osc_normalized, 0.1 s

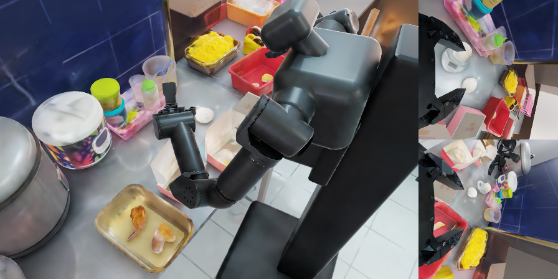R 273 -442 302, 77 32 -56, 39 -92 2, 103. L 480 -63 164, 34 -70 -62, -86 -50 9, 100. Camera -77 706 1132, 30 -55 -78, -88 -47 0

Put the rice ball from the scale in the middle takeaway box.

[0.000, 0.000, 0.000, 0.000, 0.000, 0.000, -1.00, 0.061, 0.030, -0.039, 0.061, -0.007, -0.047, -0.94]
